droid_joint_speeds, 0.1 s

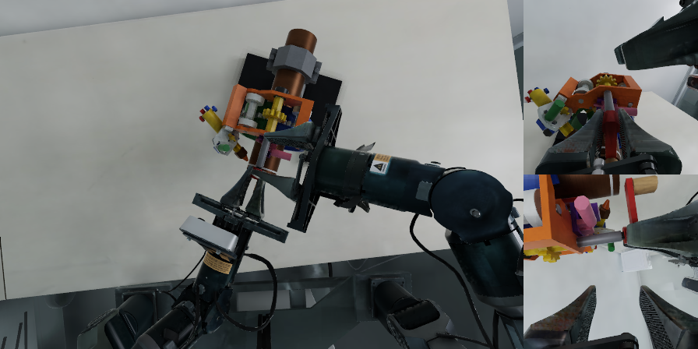R joints 20 91 -74 63 53 109, 328 -24 327, 27 84 -47, -92 37 14, 50. L joints -65 92 -40 -50 -55 18, 303 -3 260, 91 -41 -7, -39 -90 21, 19. Camera 296 -17 696, 2 1 -100, -5 -100 -1

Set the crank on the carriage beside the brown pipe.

[0.00, 0.00, 0.00, 0.00, 0.00, 0.00, 0.50, 0.06, 0.06, -0.06, 0.07, 0.03, -0.04, 0.85]
